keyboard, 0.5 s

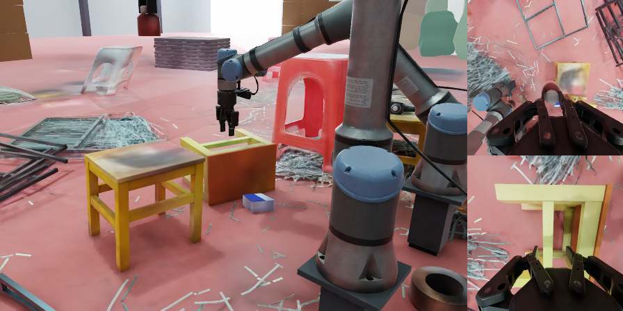R -24 431 1481, 0 100 0, 51 -1 -86, 65. L -183 -20 875, 0 100 0, -62 0 79, 32. Camera 664, 0 34 94, 100 -1 0

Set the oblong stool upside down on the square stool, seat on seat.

R> a2 f30 w4 x5 L> x31
